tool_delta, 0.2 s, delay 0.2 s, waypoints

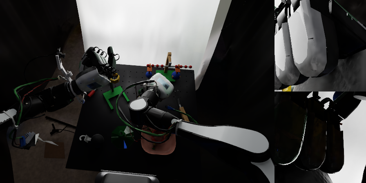R 46 680 404, -49 61 62, -78 0 -62, 10, tips 39 89 68, 39 54 72, 24 75 5, 40 72 -8, 55 71 -20. L -115 470 433, 24 13 96, 93 -30 -20, 49, tips 17 -109 82, 17 -35 85, 14 -73 18, 31 -74 7, 48 -74 -3. Camera 740, 1 86 51, 100 -1 0

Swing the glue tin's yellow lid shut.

R503499496515500511521t500500500i500500500 L499501500499500500505t500501500i500499500
